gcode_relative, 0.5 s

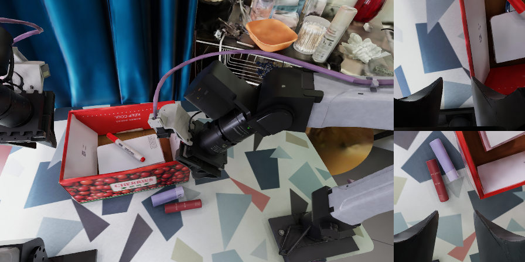R 142 -23 155, 14 51 -85, 97 -26 1, 44. L 231 293 176, 43 -3 -90, -7 -100 0, 36. Camera -82 58 569, 60 -19 -78, -18 -98 10

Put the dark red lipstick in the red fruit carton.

T1 G91 G1 X-12.2 Y5.9 Z-79.8 A0.7 B0.5 C4.5 S46.7
T2 G91 G1 X0.0 Y0.0 Z0.0 A0.0 B0.0 C0.0 S35.6
